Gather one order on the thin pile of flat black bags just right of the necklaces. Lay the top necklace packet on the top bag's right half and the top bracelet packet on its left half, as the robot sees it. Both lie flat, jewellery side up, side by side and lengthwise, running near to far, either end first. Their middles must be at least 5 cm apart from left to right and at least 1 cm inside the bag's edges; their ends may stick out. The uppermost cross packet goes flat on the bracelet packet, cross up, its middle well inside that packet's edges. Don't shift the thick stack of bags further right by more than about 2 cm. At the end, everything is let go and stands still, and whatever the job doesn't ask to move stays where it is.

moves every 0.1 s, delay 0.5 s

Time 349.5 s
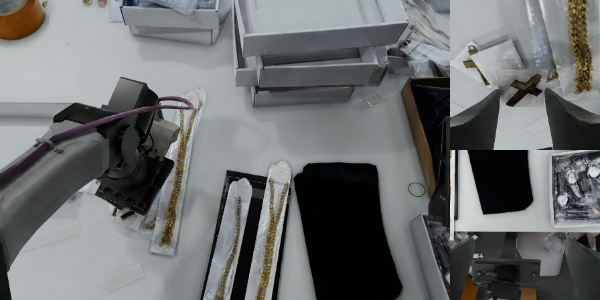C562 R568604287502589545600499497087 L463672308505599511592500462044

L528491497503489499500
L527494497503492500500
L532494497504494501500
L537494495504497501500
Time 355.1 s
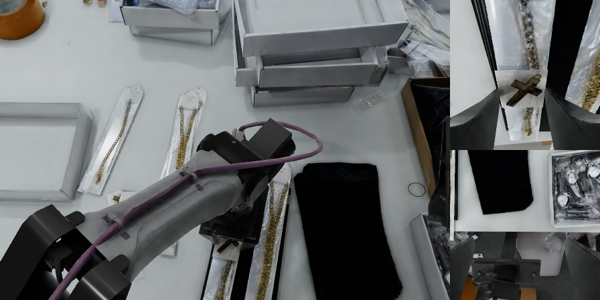C562 R568604287502589545600499497087 L503675296501600508598500480044

hold
hold
hold
L501492501502500499500
L502485503504500497500
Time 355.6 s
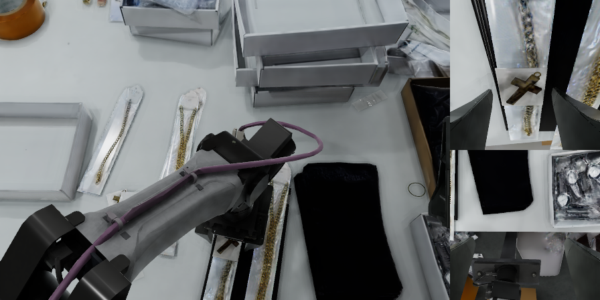C562 R568604287502589545600499497087 L503675296501600508598500480058

L504472505507500494500
L506459507510500492500
L506448507512500490500
L506444507513500489500
L504450505512500490500
L502456503510500491500
L501469501507500494500
L500480500505500496500
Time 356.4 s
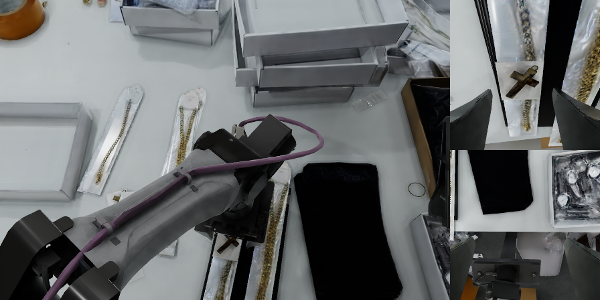C562 R568604287502589545600499497087 L504671297504599512598498480058

L500486499503500498500
L499488499503500498500
L500488500503500498500
L500488500503500497500
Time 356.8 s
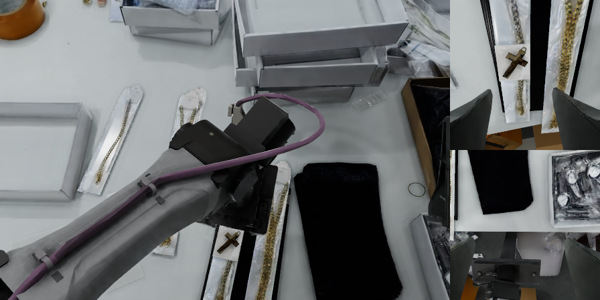C562 R568604287502589545600499497087 L505658299513597521597492479058

L500489500503500498500
L500493500
hold
L499502499
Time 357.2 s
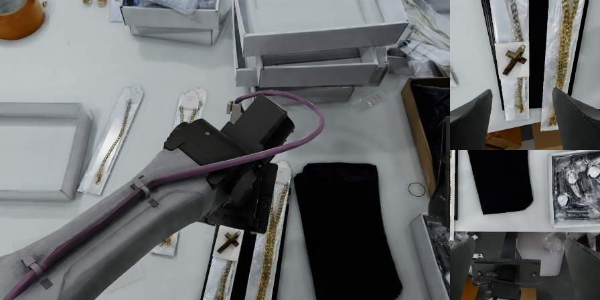C562 R568604287502589545600499497087 L505657298513597522597491479058

L499502499
L499502499
L499502499
L499503499
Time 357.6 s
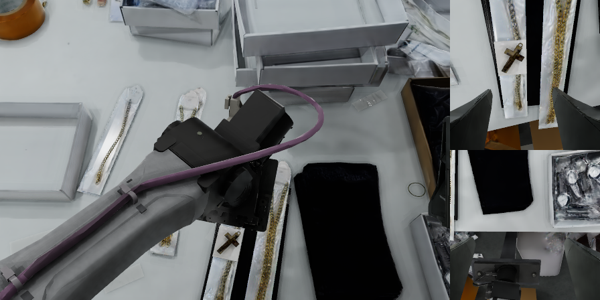C562 R568604287502589545600499497087 L505653299515596525597490479058

L499502500
hold
hold
hold
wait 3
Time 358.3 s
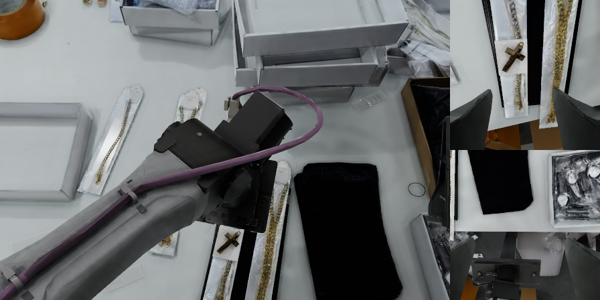C562 R568604287502589545600499497087 L505654298515596524597490479058

hold
hold
hold
hold
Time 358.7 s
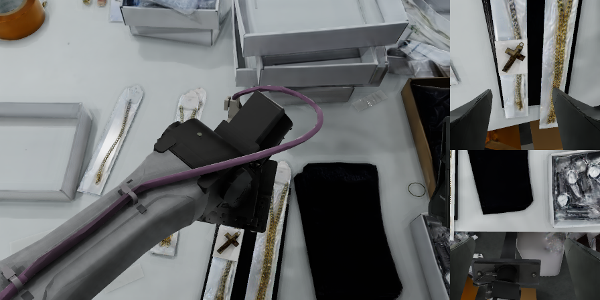C562 R568604287502589545600499497087 L505654298515596525597490479058

hold
hold
hold
hold
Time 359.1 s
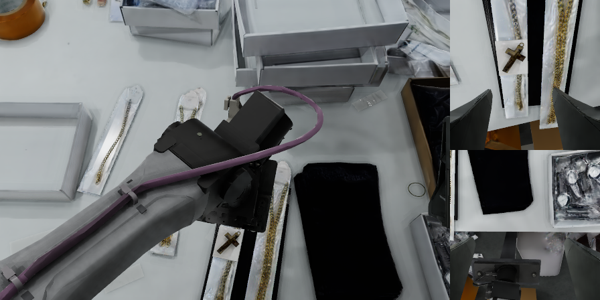C562 R568604287502589545600499497087 L505654299515596525597490479058

done
